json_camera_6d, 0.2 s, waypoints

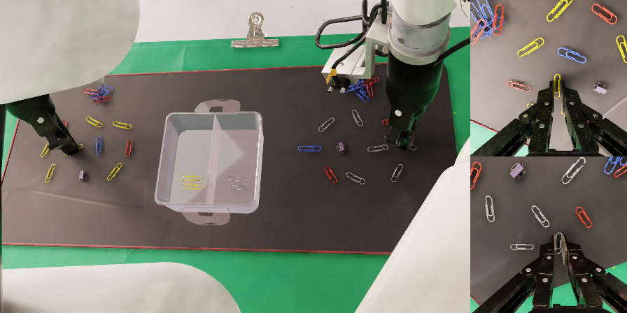R 239 -22 920, 17 42 89, 47 -83 30, 7. L -255 -15 1011, 17 43 89, 44 77 -46, 7. Camera 865, -17 -42 -89
{"right": {"position": [0.239, -0.022, 0.920], "rotation": [-0.865, -0.369, 0.339, 0.472, -0.828, 0.304], "gripper": 0.007}, "left": {"position": [-0.255, -0.015, 1.011], "rotation": [0.880, -0.471, 0.060, 0.443, 0.770, -0.459], "gripper": 0.007}}

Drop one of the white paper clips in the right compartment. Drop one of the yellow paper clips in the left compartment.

{"right": {"position": [0.236, -0.030, 0.910], "rotation": [-0.867, -0.365, 0.338, 0.468, -0.830, 0.303], "gripper": 0.000}, "left": {"position": [-0.255, -0.014, 1.012], "rotation": [0.880, -0.472, 0.054, 0.441, 0.771, -0.460], "gripper": 0.000}}
